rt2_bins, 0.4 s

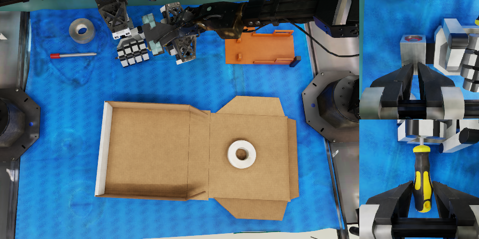R 217 7 28, 21 44 -87, 91 25 34, 25. L 269 137 46, 2 -3 -100, -96 -26 -1, 0. Camera -170 -7 771, 20 -1 -98, -6 -100 0

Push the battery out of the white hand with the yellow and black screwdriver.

0 138 94 129 122 139 127 255 129 128 128 128 128 128 255
